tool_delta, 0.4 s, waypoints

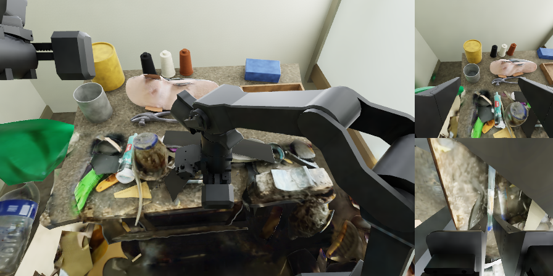R 22 526 257, 2 100 -2, 0 2 100, 5. L -251 250 337, 0 63 78, 100 -1 0, 86. Camera 540, 0 81 59, 100 0 0

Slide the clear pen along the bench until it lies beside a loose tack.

R498500495500500500495 L500500500500500500500
